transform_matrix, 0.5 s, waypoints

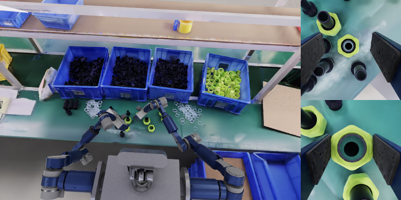R 527 68 65, 27 32 -91, 76 -64 0, 48. L 434 158 107, 29 -29 -91, -71 -70 -1, 57. Camera -110 -19 1246, 55 1 -84, 5 -100 3
right matrix: 0.585 0.765 0.268 0.527 0.697 -0.644 0.315 0.068 0.414 0.003 -0.910 0.065; gripper: 0.048
left matrix: 0.638 -0.714 0.288 0.434 -0.655 -0.700 -0.285 0.158 0.405 -0.006 -0.914 0.107; gripper: 0.057

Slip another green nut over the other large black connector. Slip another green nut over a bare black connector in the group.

right matrix: 0.586 0.765 0.268 0.527 0.697 -0.644 0.314 0.068 0.412 0.003 -0.911 0.050; gripper: 0.063
left matrix: 0.638 -0.714 0.288 0.434 -0.655 -0.700 -0.285 0.158 0.405 -0.007 -0.914 0.107; gripper: 0.056
